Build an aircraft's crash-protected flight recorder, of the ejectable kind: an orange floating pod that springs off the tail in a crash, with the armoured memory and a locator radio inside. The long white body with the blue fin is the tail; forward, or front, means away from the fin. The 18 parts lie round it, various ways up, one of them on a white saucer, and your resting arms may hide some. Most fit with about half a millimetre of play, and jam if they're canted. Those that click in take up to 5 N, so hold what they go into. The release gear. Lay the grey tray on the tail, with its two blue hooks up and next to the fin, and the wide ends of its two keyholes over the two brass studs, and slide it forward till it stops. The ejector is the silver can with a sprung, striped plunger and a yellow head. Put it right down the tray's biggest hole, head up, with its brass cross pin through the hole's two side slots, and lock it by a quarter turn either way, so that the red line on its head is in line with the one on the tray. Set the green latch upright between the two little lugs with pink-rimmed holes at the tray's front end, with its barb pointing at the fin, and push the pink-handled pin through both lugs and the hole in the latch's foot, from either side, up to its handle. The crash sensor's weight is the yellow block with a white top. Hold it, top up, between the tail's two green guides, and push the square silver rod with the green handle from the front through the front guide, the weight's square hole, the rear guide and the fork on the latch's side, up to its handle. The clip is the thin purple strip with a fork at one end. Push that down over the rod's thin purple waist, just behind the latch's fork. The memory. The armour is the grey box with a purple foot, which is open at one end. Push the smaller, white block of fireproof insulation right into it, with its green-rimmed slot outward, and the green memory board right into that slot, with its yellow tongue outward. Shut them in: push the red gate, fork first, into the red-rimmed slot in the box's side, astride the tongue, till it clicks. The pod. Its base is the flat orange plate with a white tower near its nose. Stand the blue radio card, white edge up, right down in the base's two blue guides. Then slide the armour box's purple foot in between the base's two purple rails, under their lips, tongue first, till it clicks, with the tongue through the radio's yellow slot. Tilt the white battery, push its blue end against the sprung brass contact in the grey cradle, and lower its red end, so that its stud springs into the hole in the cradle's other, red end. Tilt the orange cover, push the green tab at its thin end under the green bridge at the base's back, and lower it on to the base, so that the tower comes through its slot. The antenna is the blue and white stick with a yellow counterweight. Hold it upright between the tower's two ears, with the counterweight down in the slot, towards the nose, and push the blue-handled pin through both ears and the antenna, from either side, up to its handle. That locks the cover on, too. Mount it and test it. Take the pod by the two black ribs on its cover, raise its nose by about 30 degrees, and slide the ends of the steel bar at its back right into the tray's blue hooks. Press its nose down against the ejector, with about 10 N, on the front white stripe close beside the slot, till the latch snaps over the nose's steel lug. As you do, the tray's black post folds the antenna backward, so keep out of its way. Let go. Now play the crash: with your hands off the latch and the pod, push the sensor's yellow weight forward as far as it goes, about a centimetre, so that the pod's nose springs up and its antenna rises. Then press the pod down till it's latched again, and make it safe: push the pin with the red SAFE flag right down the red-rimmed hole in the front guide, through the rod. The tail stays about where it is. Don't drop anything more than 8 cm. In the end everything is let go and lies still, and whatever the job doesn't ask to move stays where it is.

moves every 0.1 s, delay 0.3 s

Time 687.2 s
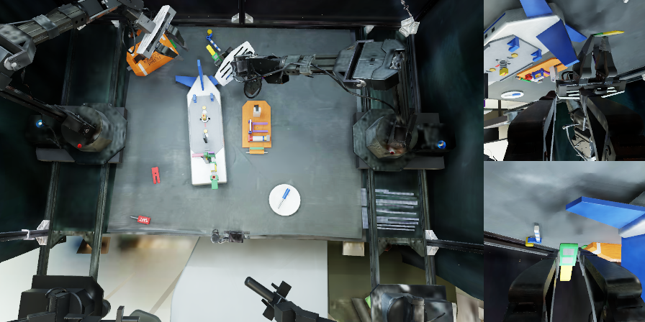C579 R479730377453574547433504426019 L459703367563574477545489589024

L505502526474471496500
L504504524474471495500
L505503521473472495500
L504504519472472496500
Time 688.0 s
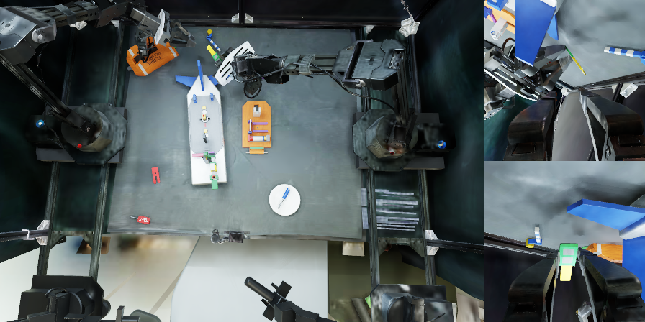C579 R479730377453574547433504426019 L463713382579558483479552583024

L503499506481484496500
L502496503489490497500
L501493501495494497500
L500492500497497497500
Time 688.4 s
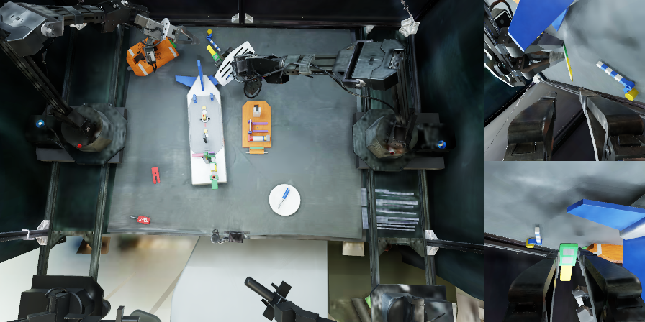C579 R479730378453574547433504426019 L465717385584553488460575553024

L500492500499498498500
L500491499
L500491500
L501490499
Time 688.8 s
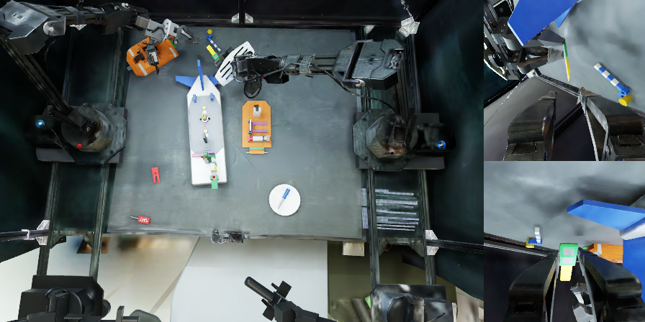C579 R479730378453574547433504426019 L465718386585551490458579545024

L501490499
L501489499
L500489499
L500489499
L501489499
L501489499
L501489499
L500489499
L500489499
L501490499
L501490500
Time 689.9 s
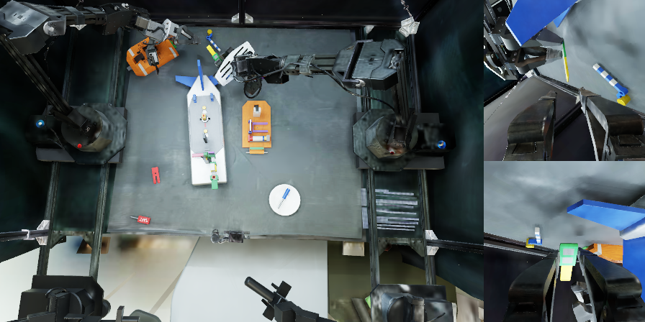C579 R479730378453574547433504426019 L465719386585552491457579545024

L501490500
L501490499
L501490499
L501490499
L501490499
L500490500
L500493499
L500496500
L500497500
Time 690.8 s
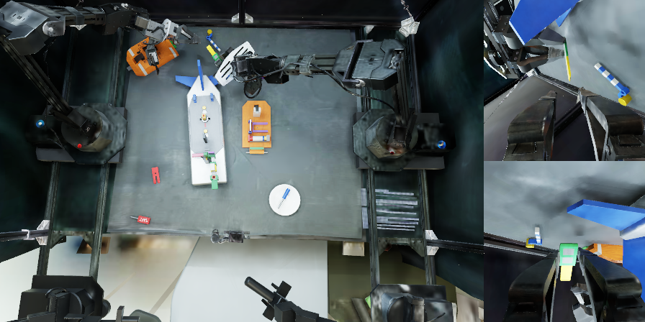C579 R479730378453574547433504426019 L465718386586551491458579544024

L500497500
L503498499
L506499498500500498500
L511503498
L514507495
L515509495
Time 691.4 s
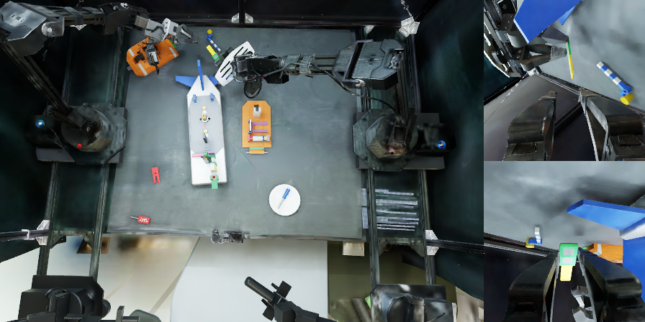C579 R479730378453574547433504426019 L466717386586550491458580544024

L510506498
L509504500
L508504501
L509504501
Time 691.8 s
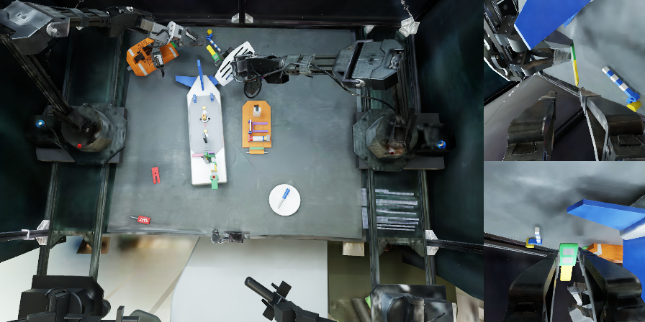C579 R479730378453574547433504426019 L470719385587549491459580544024

L510503501
L509502502
L509502500
R499499498 L509501499
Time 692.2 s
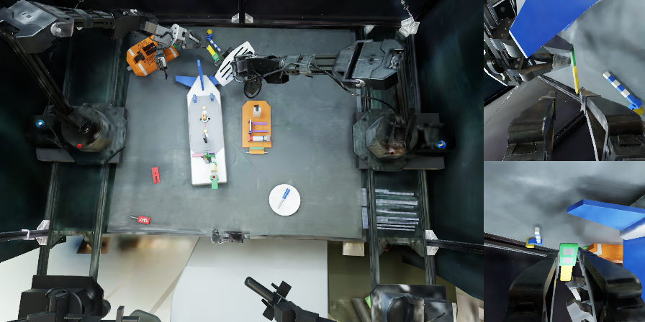C579 R479730378453574547433504426019 L472721384587549491459580543024

R498498497 L508500498
R498498497 L507500498
R498499497 L506499498
R498499497 L506498498
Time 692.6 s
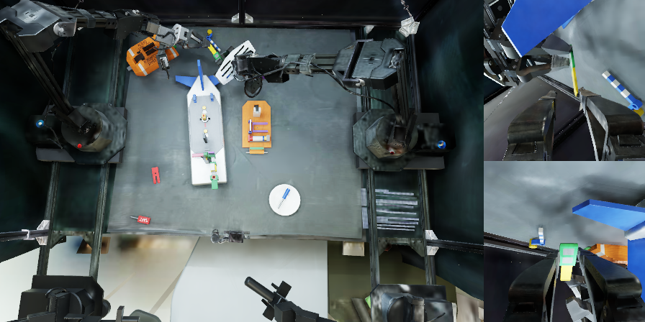C579 R480731379453575548432504427019 L473721385587549492458580543024

R499500498 L505498499
R499500498 L505498499
R499500498 L505498499
L505498499
L505498499
L505498499
R500500498 L504498499
L504497499
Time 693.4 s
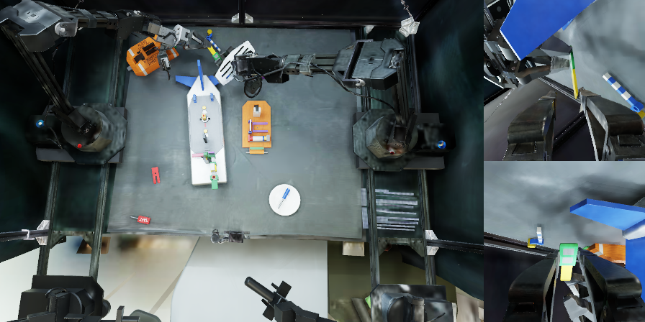C579 R479730378453574547432504426019 L473722385586549492458580543024

L503498499
L503498499
L503498499
L503498499
L503498499
L503498499
L503497499
L502498499
L502498499
L502499499
L501499499
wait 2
L501498499
L502502499499500499500
L502505499499500498500
L502507498498501498500
R501501502 L500509499
R503501505 L498509501
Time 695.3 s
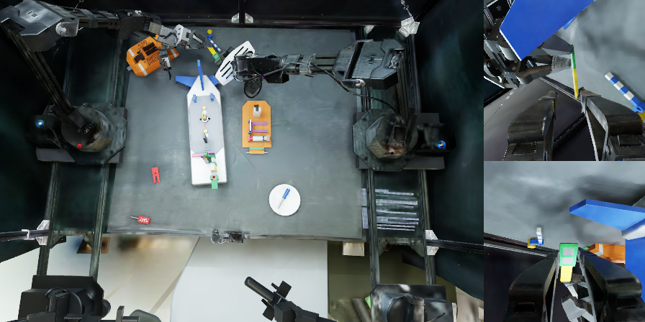C579 R479730378453575547433504426019 L474722384587549491460580544024

R503500506 L496506503
R503500506 L495505504
R503501506 L495504504
R503500506 L495504504
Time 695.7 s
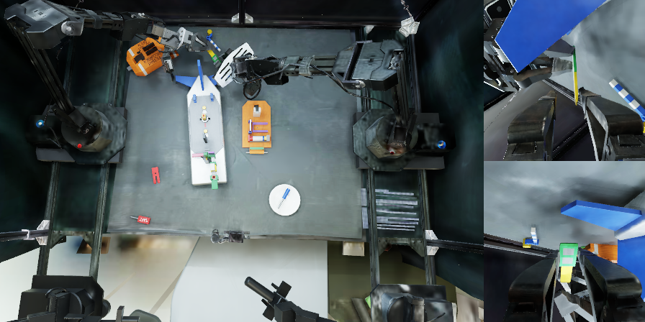C579 R478730376452574547433504425019 L476723383588547489462582544024

R503500506 L495504504
R503500506 L494504503
R503500505 L495503503
R503500505 L496503503
R502500504 L496503503
R502500504 L496502503
R502500503 L496502503
R502500504 L495502502
R502501503 L496502503
R502501503 L496502502
R502501503 L497501501
R502500503 L497501501
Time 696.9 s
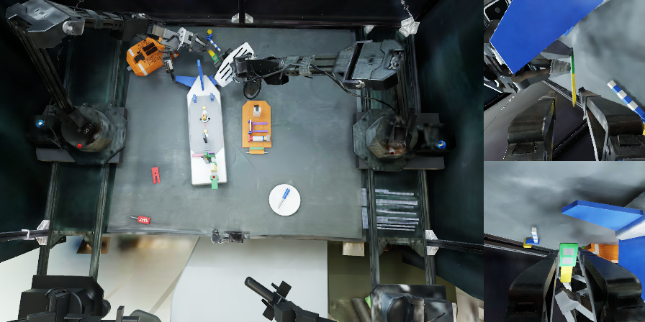C579 R479730377452574547433504426019 L476724383588547489462582543024

R502501504 L497501501
R502500503 L497501501
R501500502 L497501501
L497501502
L498501500
hold
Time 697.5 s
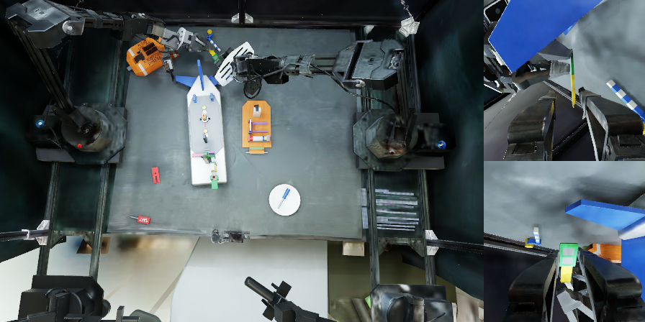C579 R479730377453574547433504426019 L476724384588547489462581543024

hold
hold
hold
hold
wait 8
